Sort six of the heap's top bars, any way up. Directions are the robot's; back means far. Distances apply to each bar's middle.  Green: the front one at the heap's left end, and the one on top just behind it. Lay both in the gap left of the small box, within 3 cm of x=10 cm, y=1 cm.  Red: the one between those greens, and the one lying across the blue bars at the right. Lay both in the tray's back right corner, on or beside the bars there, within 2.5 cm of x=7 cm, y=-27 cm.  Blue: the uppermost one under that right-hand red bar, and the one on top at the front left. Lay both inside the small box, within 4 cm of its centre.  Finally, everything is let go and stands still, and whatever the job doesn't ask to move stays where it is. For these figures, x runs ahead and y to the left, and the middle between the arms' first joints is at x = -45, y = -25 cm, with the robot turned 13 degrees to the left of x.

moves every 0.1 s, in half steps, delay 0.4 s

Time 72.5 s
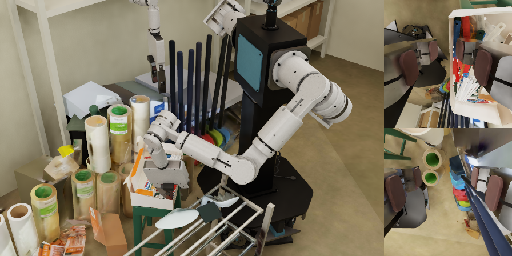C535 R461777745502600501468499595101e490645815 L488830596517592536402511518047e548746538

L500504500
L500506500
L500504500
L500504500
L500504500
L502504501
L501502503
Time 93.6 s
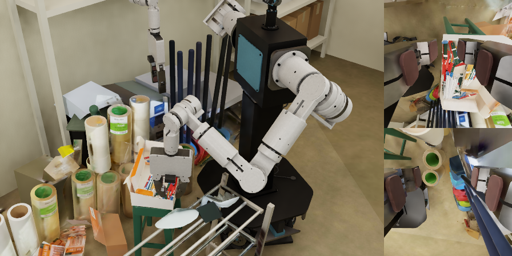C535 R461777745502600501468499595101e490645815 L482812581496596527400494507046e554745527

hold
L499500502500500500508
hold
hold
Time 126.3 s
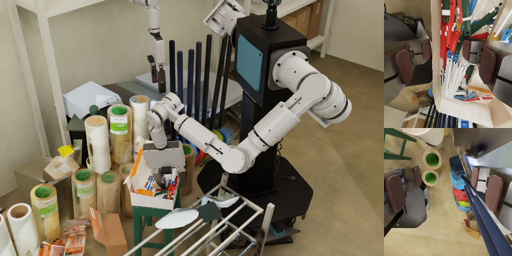C535 R461777745502600501468499595101e490645815 L483828613513595528401511506069e541743548

L500500500
hold
hold
hold
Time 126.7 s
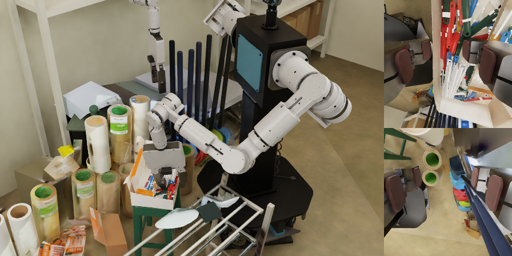C535 R461777745502600501468499595101e490645815 L483828612513595528401511506069e541743548

L501500498
L501500496
L502500494
L502500494
hold
L501500498
L501500496
L502502494
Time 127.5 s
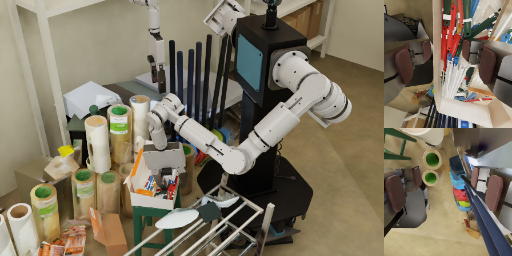C535 R461777745502600501468499595101e490645815 L483828611513595528401511506069e542743547

L502502494
L501500496
L501500496
L501500496
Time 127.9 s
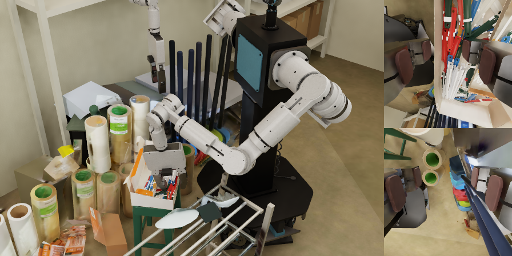C535 R461777745502600501468499595101e490645815 L484828610513595528401511506069e542743547

L501502496
L501502496
L501502496
L502502494
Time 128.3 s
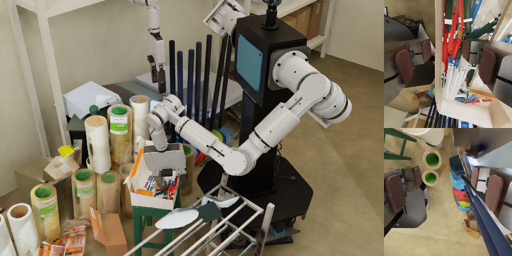C535 R461777745502600501468499595101e490645815 L484828609513595528401511506069e542743546

L502502494
L501500496
L501500498
hold
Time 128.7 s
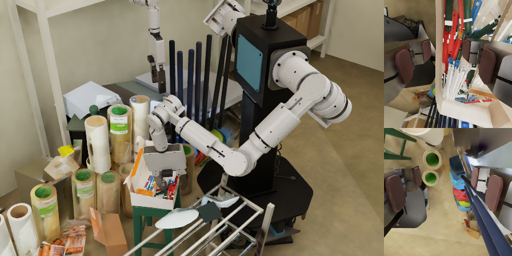C535 R461777745502600501468499595101e490645815 L484828609513595528401511506069e543744545

hold
hold
hold
L503502499
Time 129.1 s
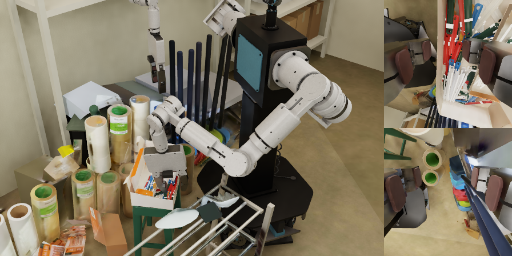C535 R461777745502600501468499595101e490645815 L485829608513595528401512506069e543744545

L504502499
L503502499
hold
L501502498
L501502496
L501500496
L499500496
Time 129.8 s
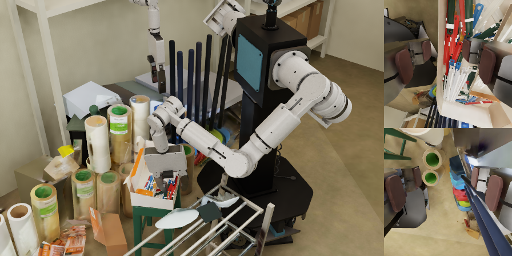C535 R461777745502600501468499595101e490645815 L485829608513595528401511506069e544744544

L499500496
L499500496
L499500496
L500500494
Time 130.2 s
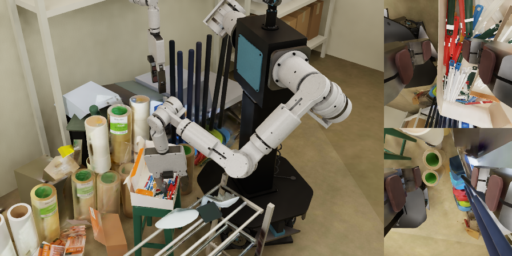C535 R461777745502600501468499595101e490645815 L485829607512595529401511506069e544744544

L500500500
L500500500
hold
hold
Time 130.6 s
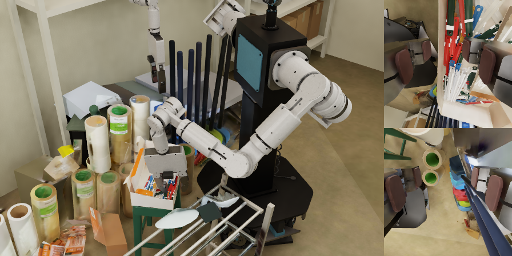C535 R461777745502600501468499595101e490645815 L485829607513595529401511507069e544744544

L499484496
L499470491
L505464487
L510464484
L514466480
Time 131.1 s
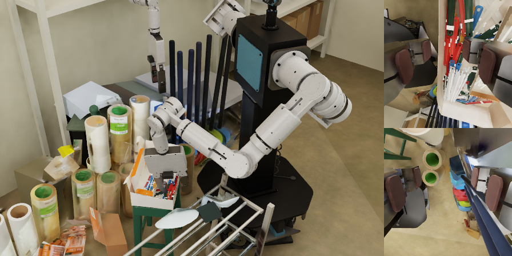C535 R461777745502600501468499595101e490645815 L485828607513595529401511507069e544744543

L517466476
L515470471
L512474468
L507486481
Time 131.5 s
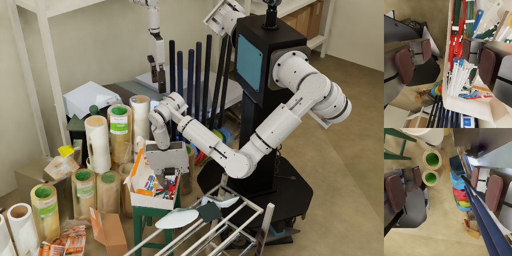C535 R461777745502600501468499595101e490645815 L487821605513595529401512507069e544743541

L502496494
hold
hold
hold
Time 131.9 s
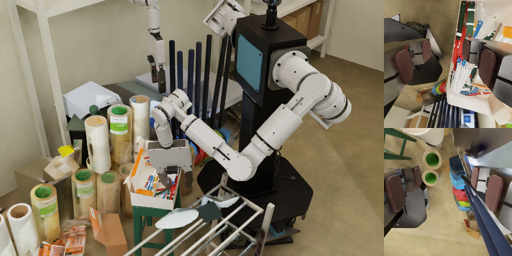C535 R461777745502600501468499595101e490645815 L490815599513595529401511506069e545741537

L503494486
L506490472
L508488467
L508490467
L508492467
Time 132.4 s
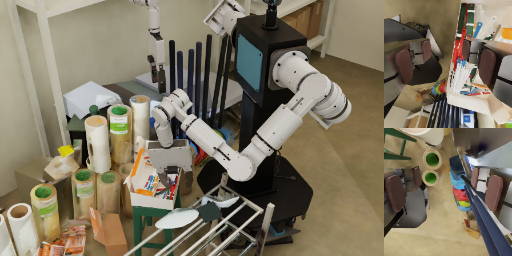C535 R461777745502600501468499595101e490645815 L490815598513595529401511506069e546741536

L506494466
L504498467
L499500468
L498500482
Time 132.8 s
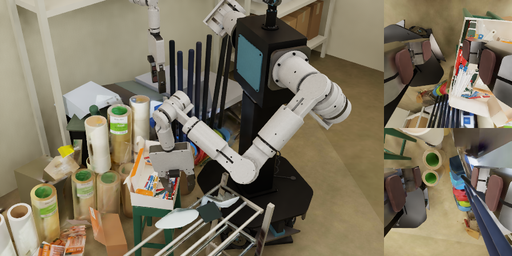C535 R461777745502600501468499595101e490645815 L492814591513595528401512505069e547741532

L499500496
L499494502
L499488502
L497484501
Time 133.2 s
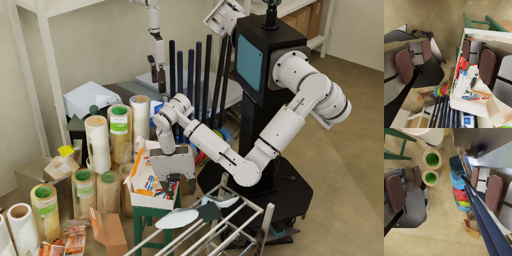C535 R461777745502600501468499595101e490645815 L493813585513595528401512505069e549740529

L497482501
L477494494500502513500
L454508485499504525500
L456514482497504525500
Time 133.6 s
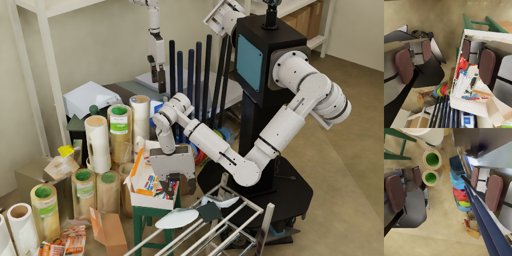C535 R461777745502600501468499595101e490645815 L493812584513595528401512505069e549740528

L463512484497502520500
L482508491498500510500
L497504497
hold
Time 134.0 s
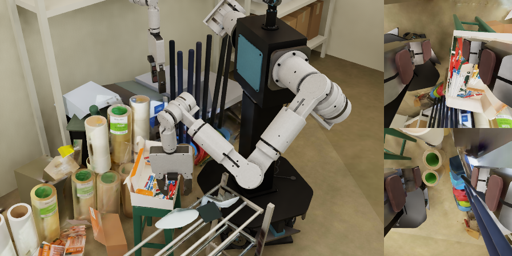C535 R461777745502600501468499595101e490645815 L487811582503596527400501507069e551741526

hold
L499500502501502503469
L499502502502502501469
L499504502
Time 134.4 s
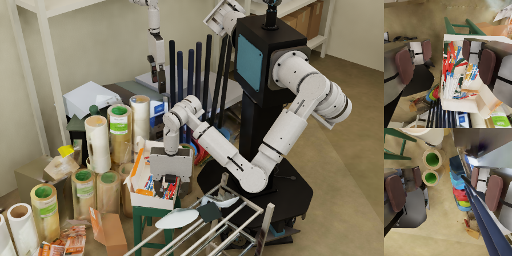C535 R461777745502600501468499595101e490645815 L483812581496596526400495507069e554743524

L499504504500500500508
L499504504
L499504504
L499504502500500500508
L499504502
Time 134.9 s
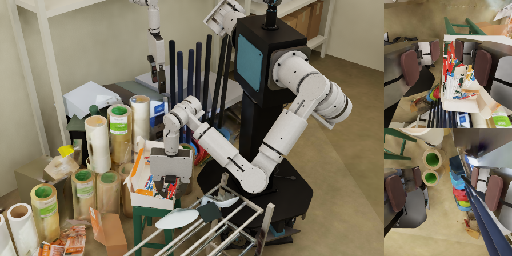C535 R461777745502600501468499595101e490645815 L483813581496596527400494508035e555743524

L499504504
L499504504500500500508
L499504504
hold
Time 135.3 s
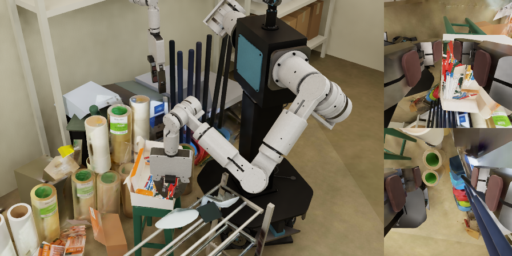C535 R461777745502600501468499595101e490645815 L482813581496596527400494507032e555744524

L499504502500500500508
L500504500
L502504501
L500504500499500502509
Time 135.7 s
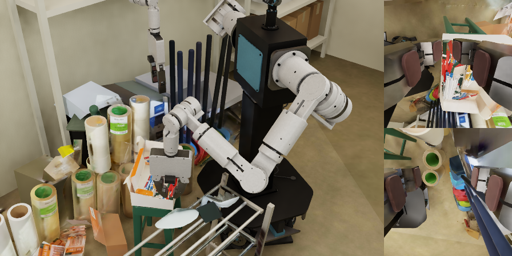C535 R461777745502600501468499595101e490645815 L482814582496596527400494507035e555744525

L500506500
L500506500
L500506500501500498508
hold
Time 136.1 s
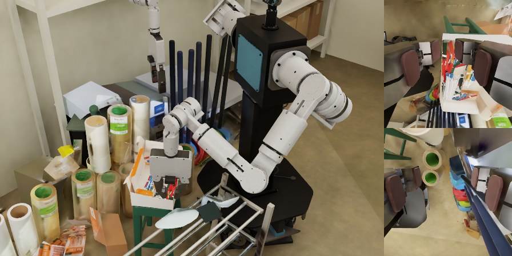C535 R461777745502600501468499595101e490645815 L482815582496596527400494507035e555744525

hold
L499502502500500500508
L500504500
L502506501
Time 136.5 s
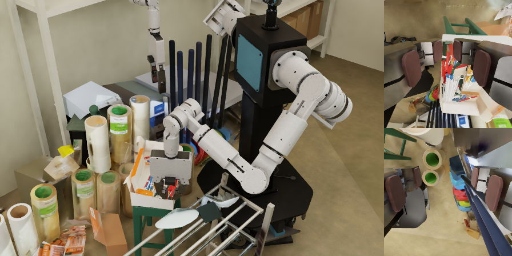C535 R461777745502600501468499595101e490645815 L482816582496596527400494507031e555745525

L500506500499500502509
L500506500
L500504500e500494494
L500504500500500500508e498492493
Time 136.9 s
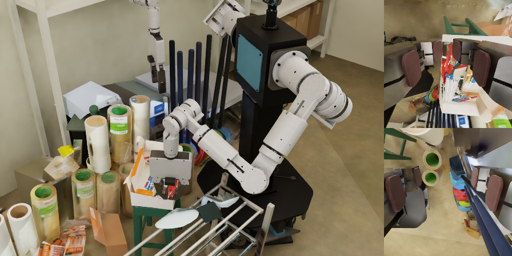C535 R461777745502600501468499595101e490645815 L482817582496596527400494507035e555745525

L501504498
hold
L500504500
L500506500
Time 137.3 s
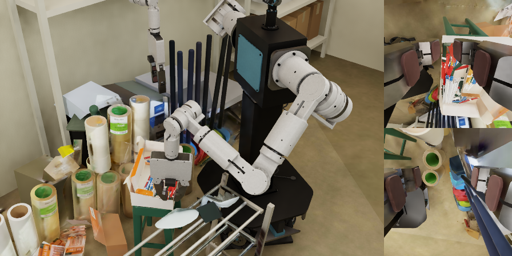C535 R461777745502600501468499595101e490645815 L482818582495596526400493507036e556745524

L500506500
L500500500
L500500500
L499494504
L499494502
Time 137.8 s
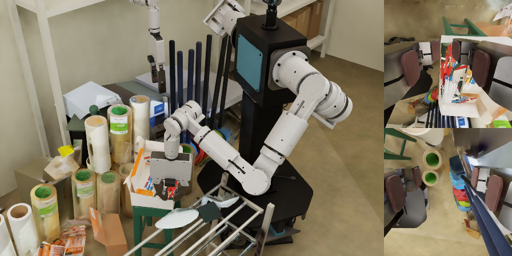C535 R461777745502600501468499595101e490645815 L482818582495596526400493507035e556745524

hold
hold
hold
hold
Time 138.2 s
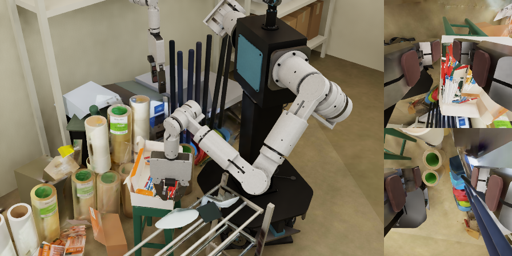C535 R461777745502600501468499595101e490645815 L482818582495596526400493507035e556745524

L500502500502500501491
L500502500502500501491
L501502498
L500504500
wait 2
L502492501
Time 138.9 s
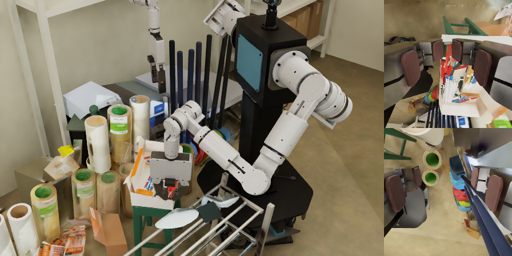C535 R461777745502600501468499595101e490645815 L482818583495596527400493507023e556745524

L502484501
L497472503
L493464506
L490456509
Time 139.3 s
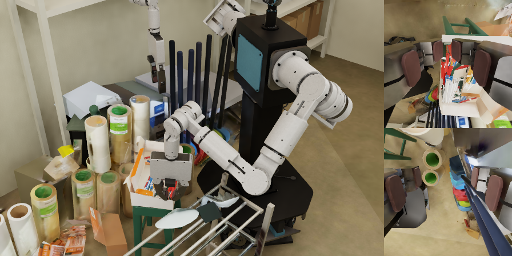C535 R461777745502600501468499595101e490645815 L482818583495596527400493507024e556745524

L488452509
L490470505
L495492502
hold
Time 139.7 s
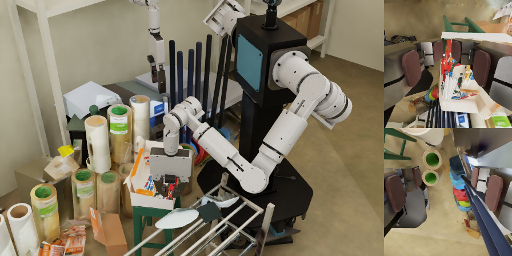C535 R461777745502600501468499595101e490645815 L482813583495596527400493507025e554743524

hold
hold
hold
L500500500500500500505
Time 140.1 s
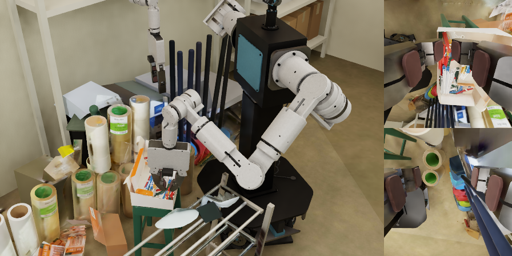C535 R461777745502600501468499595101e490645815 L480807585494596527401492507025e552740525

hold
hold
hold
hold
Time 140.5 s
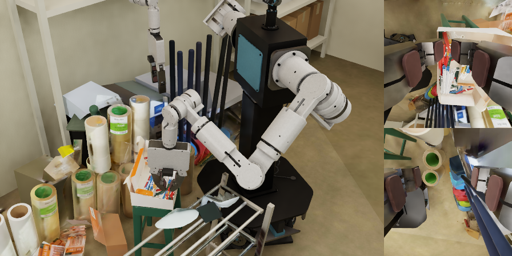C535 R461777745502600501468499595101e490645815 L480807585494596527401492507025e552740525

hold
hold
hold
hold
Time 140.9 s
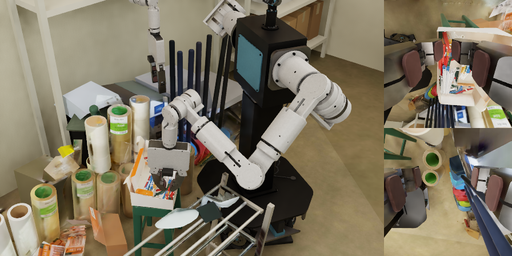C535 R461777745502600501468499595101e490645815 L480807585494596527401492507025e552740525

hold
hold
hold
hold
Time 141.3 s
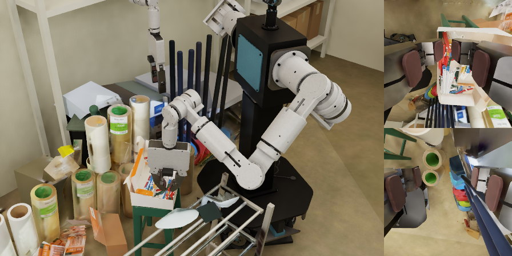C535 R461777745502600501468499595101e490645815 L480807585494596527401492507023e552740525

hold
hold
hold
hold
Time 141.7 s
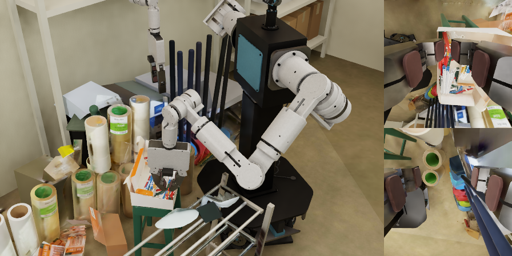C535 R461777745502600501468499595101e490645815 L480807585494596527401492507022e552740525

hold
hold
hold
hold
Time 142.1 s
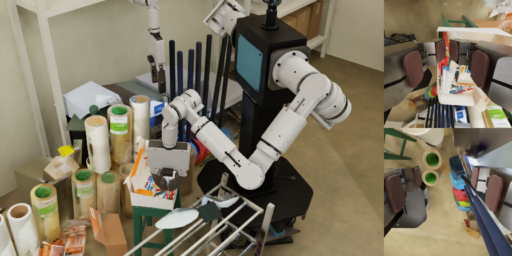C535 R461777745502600501468499595101e490645815 L480807585494596527401492507021e552740525

hold
hold
hold
hold
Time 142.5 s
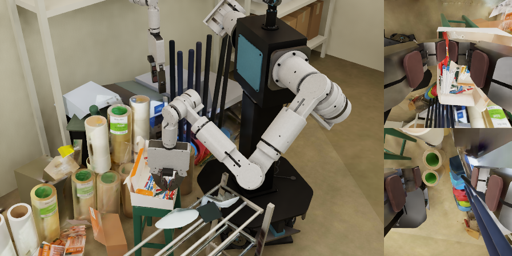C535 R461777745502600501468499595101e490645815 L480807585494596527401492507022e552740525

hold
hold
hold
hold
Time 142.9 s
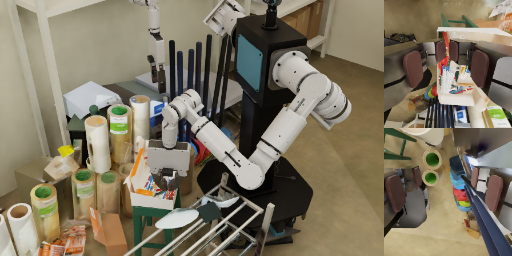C535 R461777745502600501468499595101e490645815 L480807585494596527401492507024e552740525

hold
hold
hold
hold
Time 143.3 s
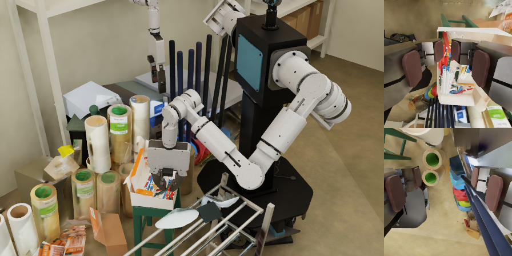C535 R461777745502600501468499595101e490645815 L480807585494596527401492507025e552740525

hold
hold
hold
hold
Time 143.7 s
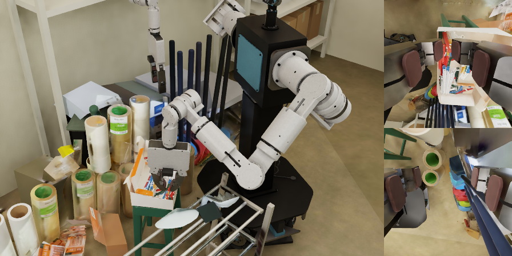C535 R461777745502600501468499595101e490645815 L480807585494596527401492507025e552740525

hold
hold
hold
hold
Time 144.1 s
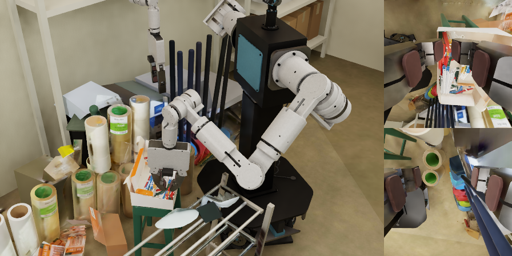C535 R461777745502600501468499595101e490645815 L480807585494596527401492507023e552740525

hold
hold
hold
hold
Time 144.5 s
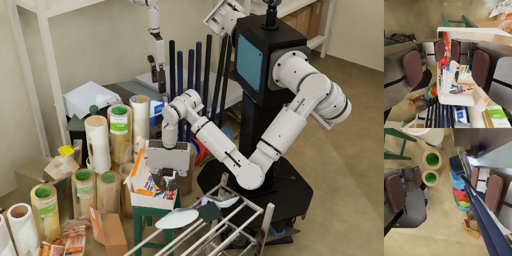C535 R461777745502600501468499595101e490645815 L480807585494596527401492507022e552740525

hold
hold
hold
hold
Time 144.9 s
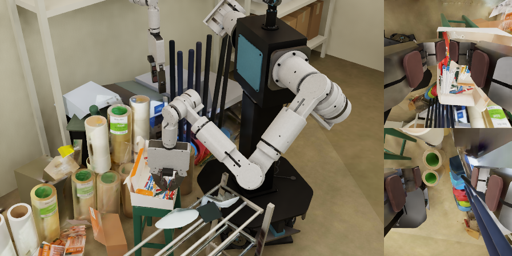C535 R461777745502600501468499595101e490645815 L480807585494596527401492507021e552740525

hold
hold
hold
hold
